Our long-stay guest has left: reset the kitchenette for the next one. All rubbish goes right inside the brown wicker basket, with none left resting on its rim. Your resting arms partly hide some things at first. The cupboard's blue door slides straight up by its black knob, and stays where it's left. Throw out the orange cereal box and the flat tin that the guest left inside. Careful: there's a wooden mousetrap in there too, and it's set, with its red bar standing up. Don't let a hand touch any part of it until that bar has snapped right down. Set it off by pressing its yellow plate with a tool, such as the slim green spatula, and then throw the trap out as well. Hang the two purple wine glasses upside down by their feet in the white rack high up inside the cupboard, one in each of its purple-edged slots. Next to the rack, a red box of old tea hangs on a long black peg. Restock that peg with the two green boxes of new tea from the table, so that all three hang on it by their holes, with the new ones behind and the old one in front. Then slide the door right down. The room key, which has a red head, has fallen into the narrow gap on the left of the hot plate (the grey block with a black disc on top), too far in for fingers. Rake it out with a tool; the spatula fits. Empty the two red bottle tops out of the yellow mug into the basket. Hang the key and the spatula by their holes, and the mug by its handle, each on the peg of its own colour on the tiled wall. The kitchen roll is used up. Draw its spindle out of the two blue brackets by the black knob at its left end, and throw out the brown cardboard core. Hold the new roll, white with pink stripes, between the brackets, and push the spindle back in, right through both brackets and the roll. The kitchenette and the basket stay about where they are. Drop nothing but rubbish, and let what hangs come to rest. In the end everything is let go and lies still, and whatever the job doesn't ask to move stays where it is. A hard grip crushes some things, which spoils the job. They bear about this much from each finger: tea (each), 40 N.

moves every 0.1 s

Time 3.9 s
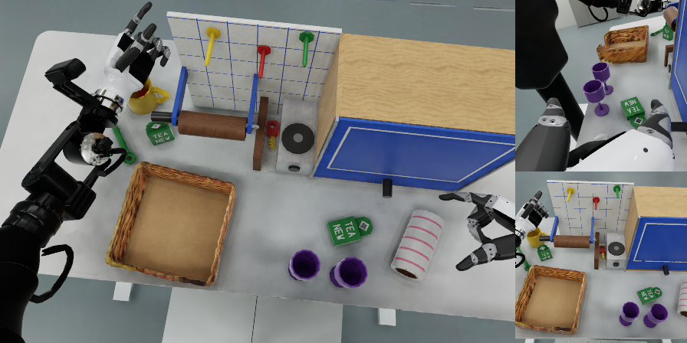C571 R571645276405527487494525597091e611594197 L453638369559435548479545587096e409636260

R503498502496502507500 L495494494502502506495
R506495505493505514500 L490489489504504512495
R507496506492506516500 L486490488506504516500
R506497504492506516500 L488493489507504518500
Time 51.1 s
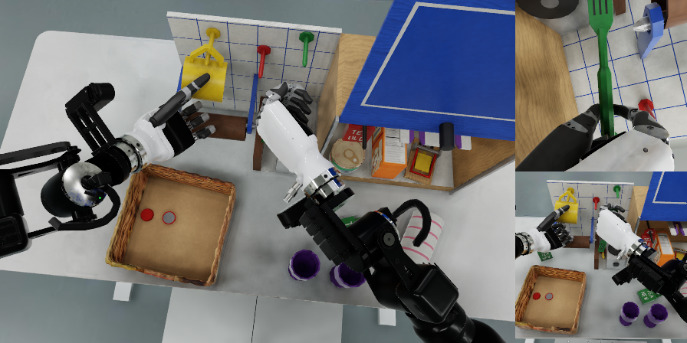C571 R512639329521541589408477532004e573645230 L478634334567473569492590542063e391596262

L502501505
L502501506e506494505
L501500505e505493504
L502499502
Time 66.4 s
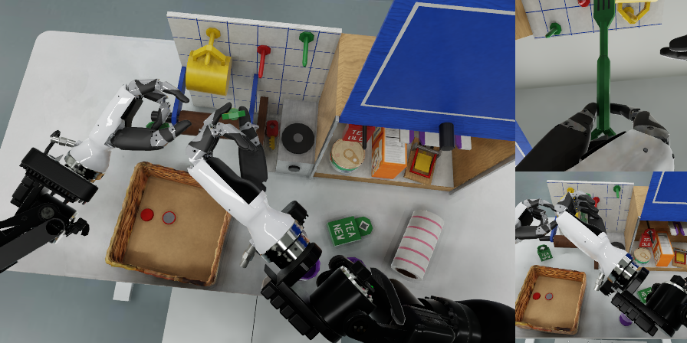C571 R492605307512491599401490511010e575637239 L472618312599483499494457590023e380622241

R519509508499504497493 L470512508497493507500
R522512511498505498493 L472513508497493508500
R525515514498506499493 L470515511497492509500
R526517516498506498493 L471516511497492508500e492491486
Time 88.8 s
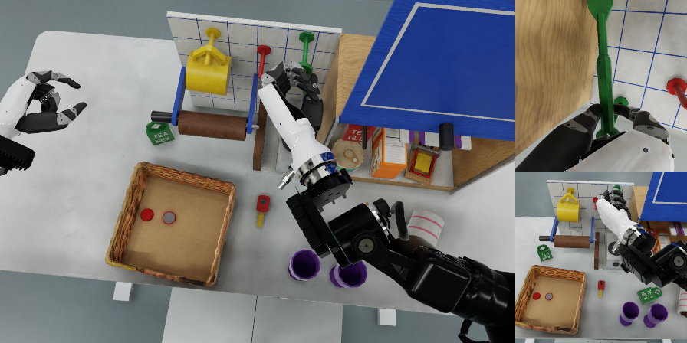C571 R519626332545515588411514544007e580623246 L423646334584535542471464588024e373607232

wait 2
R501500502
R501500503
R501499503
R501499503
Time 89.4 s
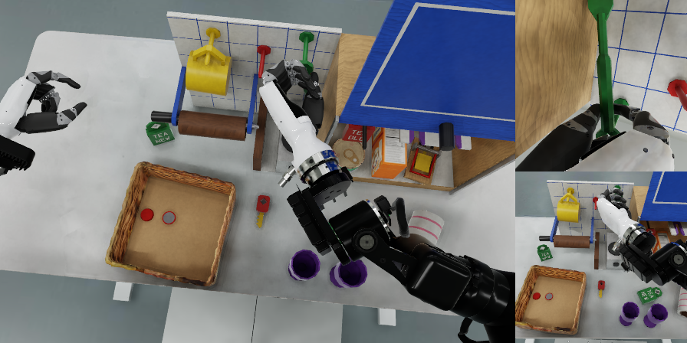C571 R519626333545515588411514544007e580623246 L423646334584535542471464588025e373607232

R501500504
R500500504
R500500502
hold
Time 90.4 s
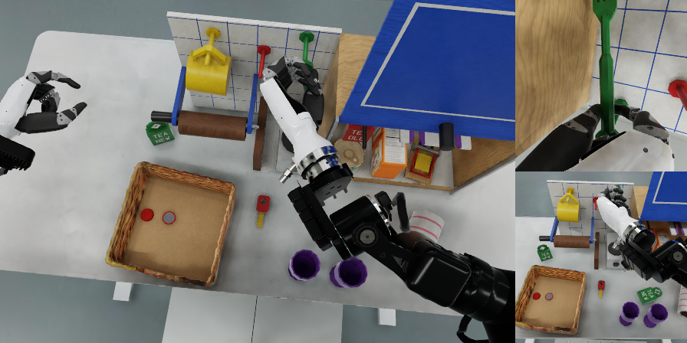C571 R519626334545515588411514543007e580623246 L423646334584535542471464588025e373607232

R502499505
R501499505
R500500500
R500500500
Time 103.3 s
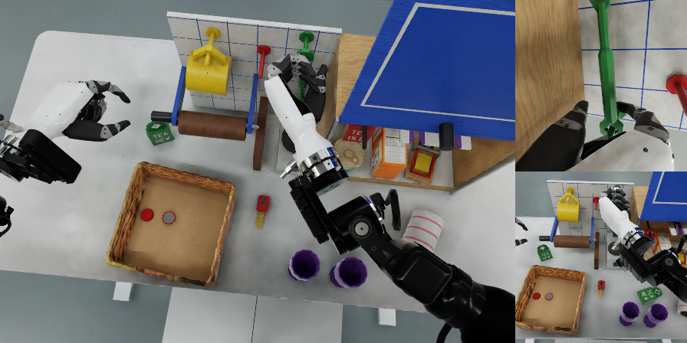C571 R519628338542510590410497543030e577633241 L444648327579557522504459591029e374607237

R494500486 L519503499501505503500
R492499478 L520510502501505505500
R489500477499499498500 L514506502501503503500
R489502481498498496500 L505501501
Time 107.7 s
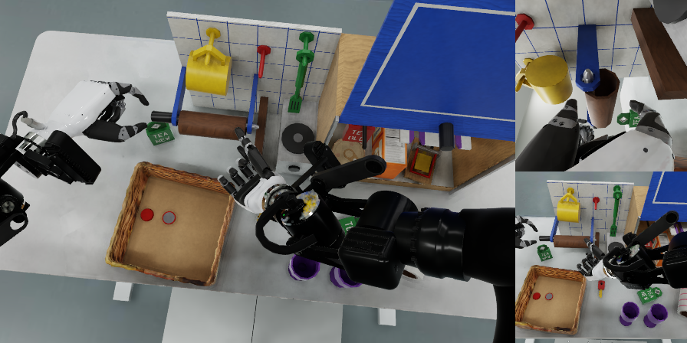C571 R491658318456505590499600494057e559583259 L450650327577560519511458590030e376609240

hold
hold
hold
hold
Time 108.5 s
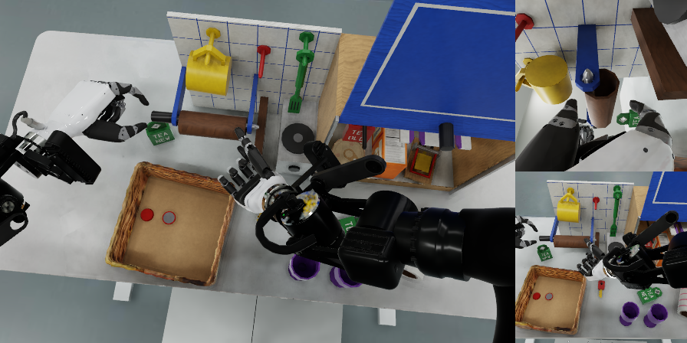C571 R491658319456505590499600494057e559583259 L450650327577560519511458590030e376609240

hold
hold
hold
hold
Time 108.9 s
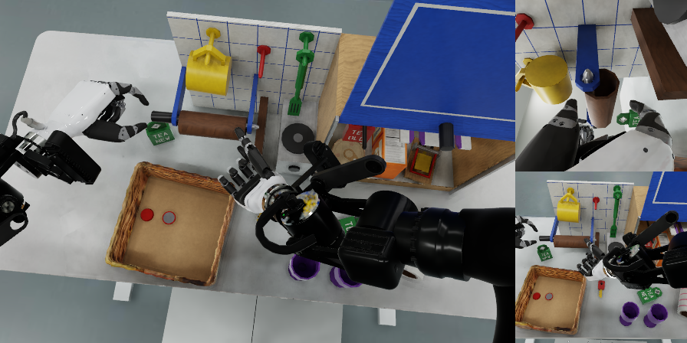C571 R491658319456505590499600494057e559583259 L450650327577560519511458590030e376609240

hold
hold
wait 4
R495499505 L505504501
R492498509 L510507502
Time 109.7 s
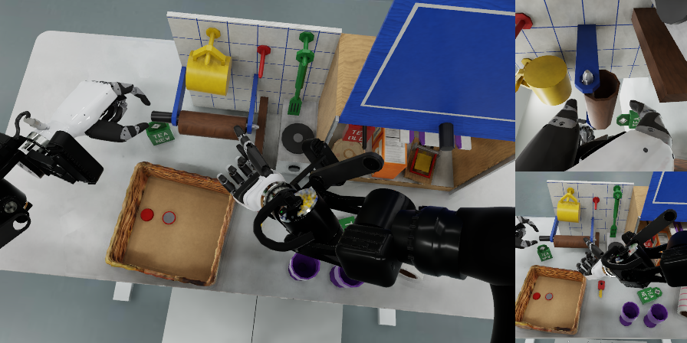C571 R490658319456505590500600494057e559584259 L451651328577561519511458590030e376610240

R492498506 L509506501
R493499505 L507504501
R493500505 L506505502
R494500505 L507505502
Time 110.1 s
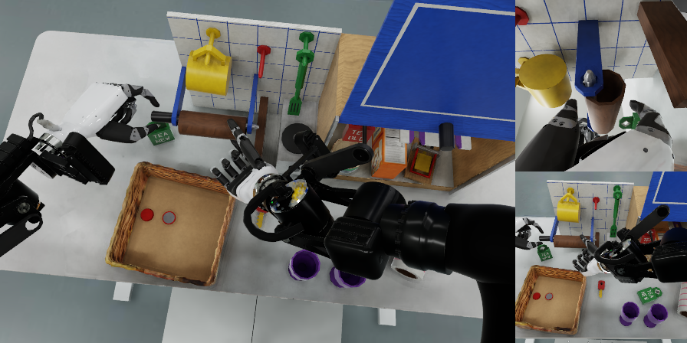C571 R487658323456505590500600494057e556584260 L454654328577561519511458590030e377613242

R496501503 L505503501
R496501503 L504502501
R496501503e501508501 L504503501
R496501503e501509501 L504504501
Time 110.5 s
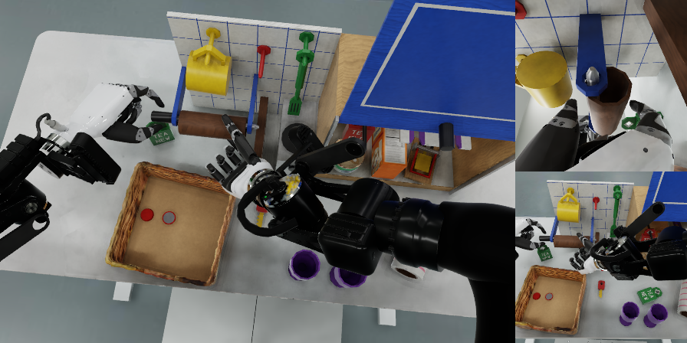C571 R485657324456505590500600494057e555586260 L456655329577560519511458590030e378614243

R499504504 L505504501
R498502502500500500460 L503502501
R498501499500500500460
R500502499500500500461
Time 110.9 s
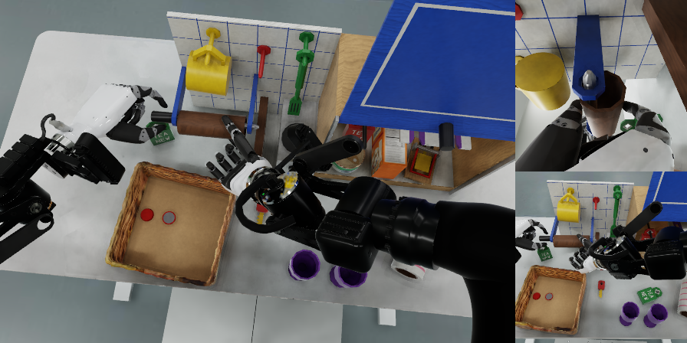C571 R485658325456505590500600495042e554587260 L457655329577560519511458590030e379615243

R500501499499500500461
R500501499499500500461
hold
hold
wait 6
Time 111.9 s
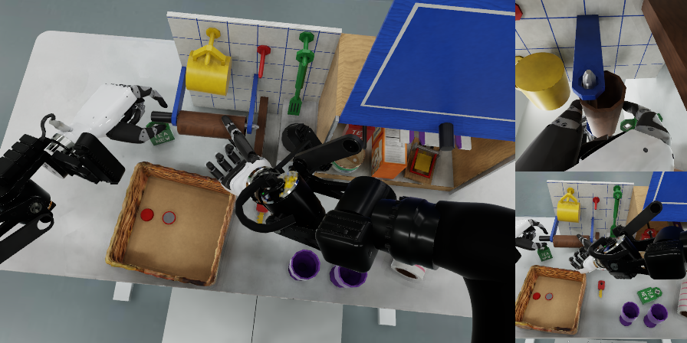C571 R485658325456505590500600494042e554587260 L457655329577560519511458590030e379615243

L500500500499500500467
L500500500499500500467
L500499500500500500487
L500499500500500500487
L499499500500500500487
L500500500500498499490
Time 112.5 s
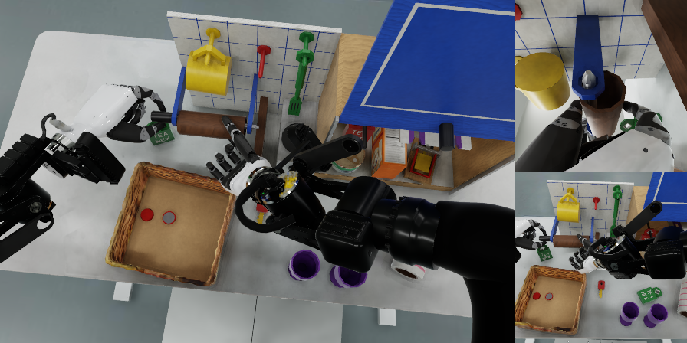C571 R485658325456505590500600494042e554587260 L457656329577561518511459590016e379615243

L501501500
L502502499
L501503497501501500490
L501503497
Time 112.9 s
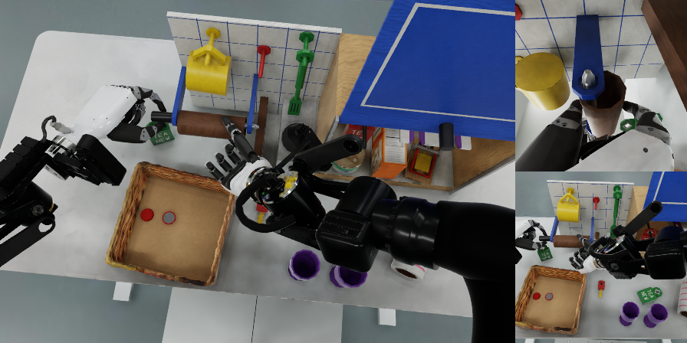C571 R485658325456505590500600494042e554587260 L457656329578560520510457590016e379615243

L501503497
L501503498
L501503498
L501503498
L501503498
L501502498
L501502498
L490502499
L480502500
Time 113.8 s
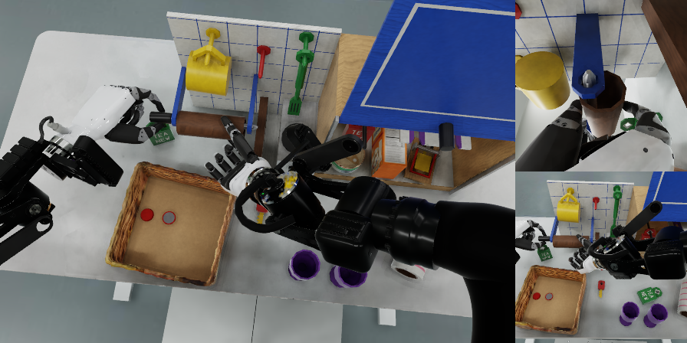C571 R484658325456505589500600494042e554587260 L456656328578559519511457590016e378615243

L471503503
L467502505
L467502505
L466501506
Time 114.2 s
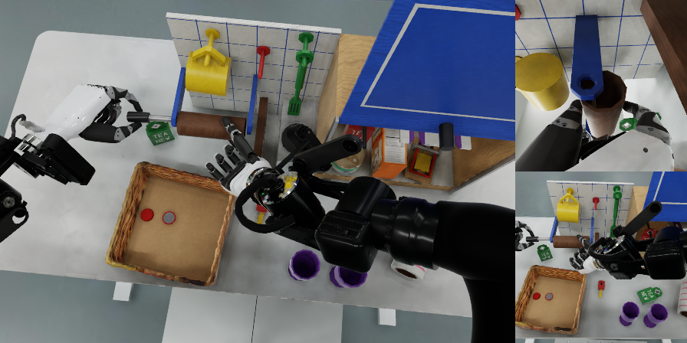C571 R485658325456506589500600494042e554587260 L445656329579559518512458590016e376612240

L466501506
L466501507
L467500506
L469499506
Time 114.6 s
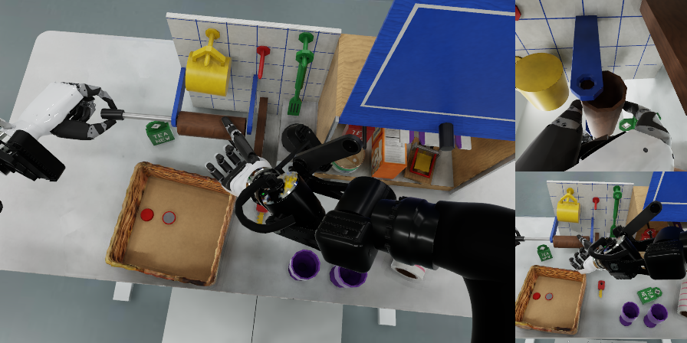C571 R485658325456506590500600494042e554587260 L433657331578560518512458590015e375610238

L479499505
L484499505
L484498504
L488498504
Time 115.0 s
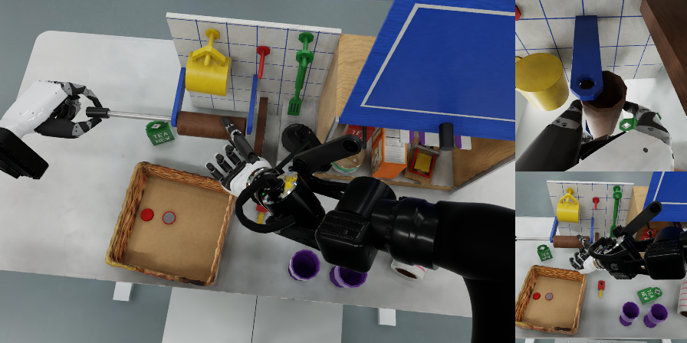C571 R485658325456506590500600494042e554587260 L428657331578560518511458590015e375610238

L489497503
L490497503
L489497504
L490497503
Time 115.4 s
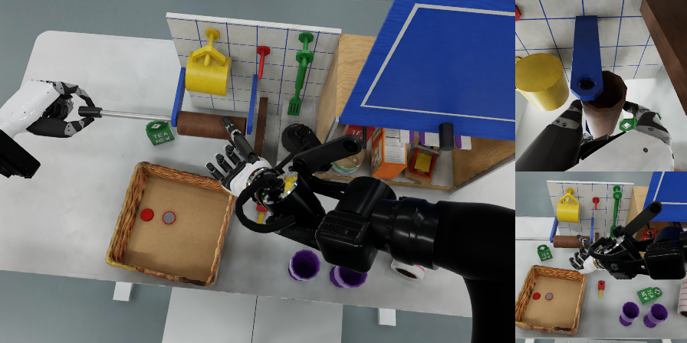C571 R485658325456506590500600494042e554587260 L424657332578560518511458590015e375610238

L491497503
L491497504
L492497503
L496496503
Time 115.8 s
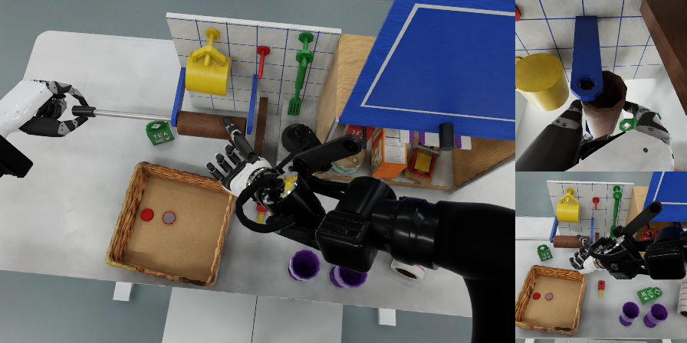C571 R485658325456506590500600494042e554587260 L422657332578560518511458590015e375610238

L498496503
L498496503
L498496503
L499496503
L499496503
L499497502
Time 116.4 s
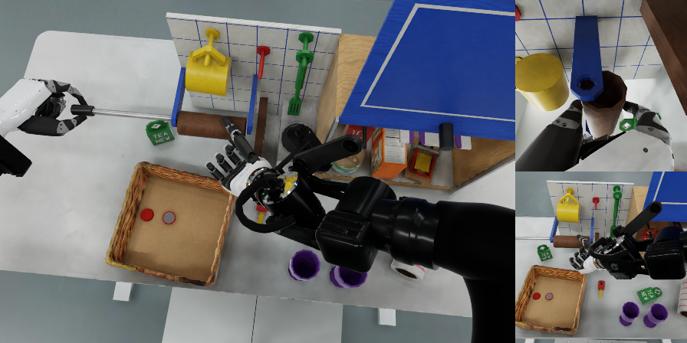C571 R485658325456506590500600494042e554587260 L421657332578560518511458590015e375610238

L499498501
hold
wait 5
R498498487
R496495475
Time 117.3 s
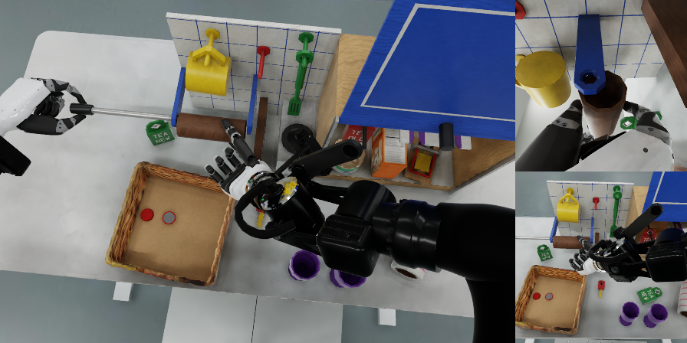C571 R484657322457505590500600494042e555586260 L421656333578560519511458590015e375610238

R494495472
R496494477499499501490
R494493477496498503490
R492492477493498504490
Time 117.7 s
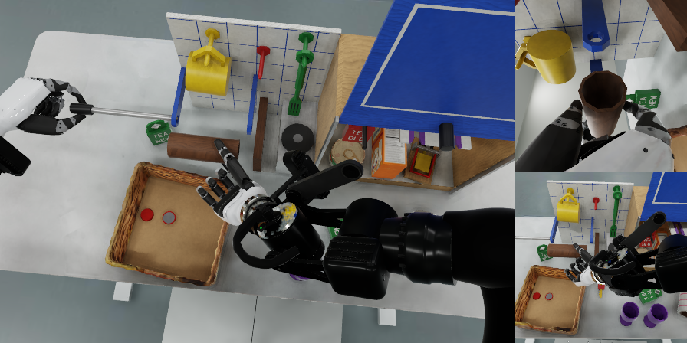C571 R482655311455508589497599490042e557584259 L421656333578560519511458590015e375610238

R488490475490499507490
R484489472487500509490
R491494482491500505490
R490499488491500506490
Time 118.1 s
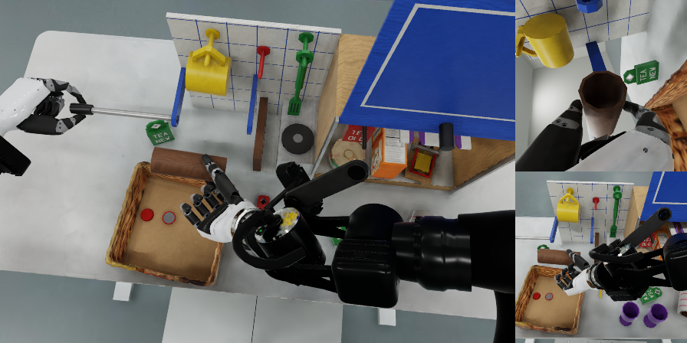C571 R476651303454516587486596475042e559582259 L421656333578560519511458590015e375610238

R485501484486500509490
R484507485483500510490
R485511489483500511490e507526503
R485517493483500511490e507535504
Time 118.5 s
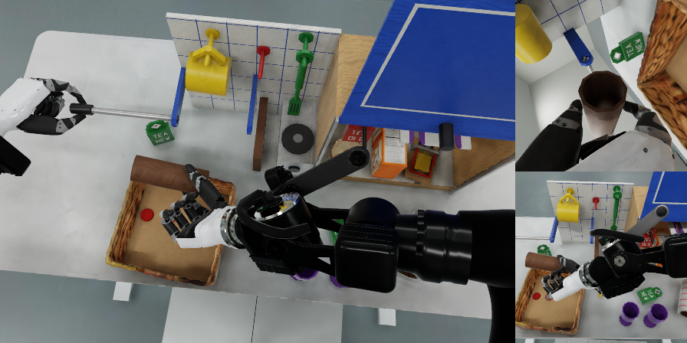C571 R469652298450527582472585455042e561588259 L421656333578560519511458590015e375610238

R488525494483500509490
R493518496490500505490
R494515498493500504490
R494515499493499505490e501524500
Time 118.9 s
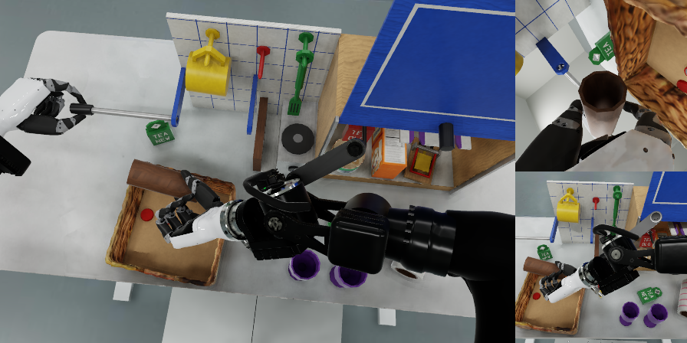C571 R466658298447533578464575444042e561596260 L421656333578560519511458590015e375610238

R496516499493499504490e501524499
R498516498493500503490
R497511499496500502490
R497508499498500501490
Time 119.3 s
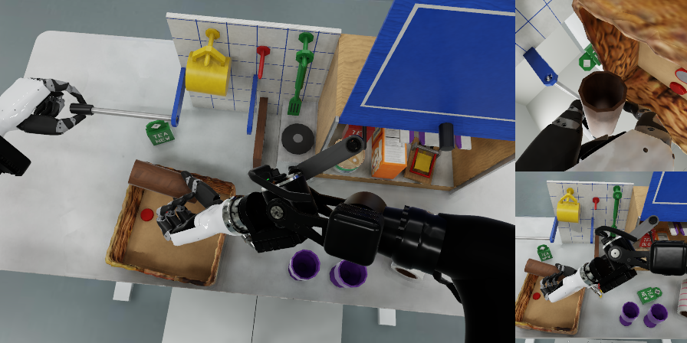C571 R465663299446536576461570440042e561603260 L421656333578560519511458590015e375610238

R498508498498500501490
R498508498497500502490
R498508499
R499508499
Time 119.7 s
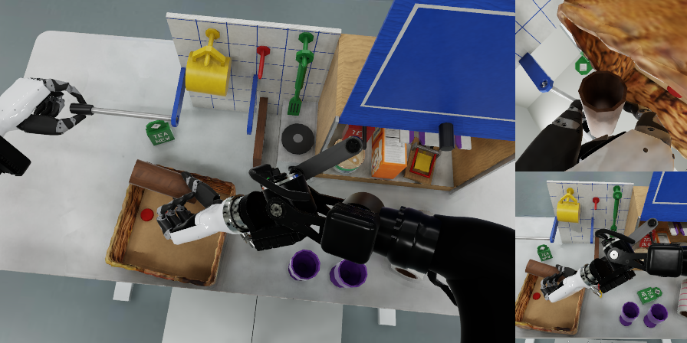C571 R464665299446536576460568439042e560604260 L421656333578560519511458590015e375610238

R498507498498500501490
R499504498498500501518
R499502497499499500518
R499502497499499500514
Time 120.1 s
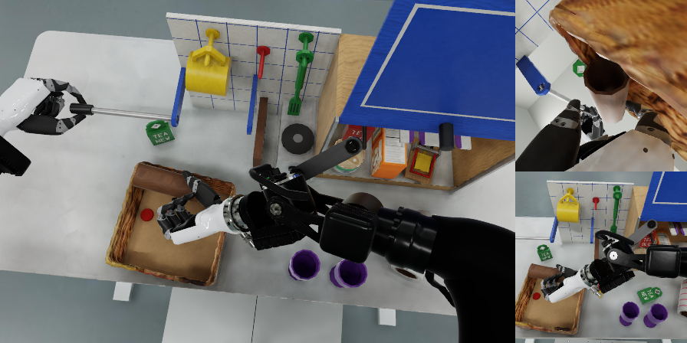C571 R464666300446537576459567438050e560605260 L421656333578560519511458590015e375610238

R499501498499499500505
R499501498
hold
hold
